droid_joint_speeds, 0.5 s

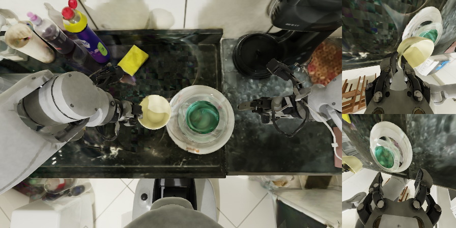R joints 49 -25 -28 -102 47 42 74, 394 -230 325, 7 45 -89, -15 -88 -45, 91. L joints 104 63 -120 -107 -96 29 -47, 378 110 343, 6 -33 -94, 17 -93 33, 6. Camera 294 0 857, 17 3 -99, 1 -100 -3

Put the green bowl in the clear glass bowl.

[0.16, 0.02, -0.11, 0.07, -0.01, 0.00, 0.09, 0.00, 0.00, 0.00, 0.00, 0.00, 0.00, 0.00, 0.00, 1.00]
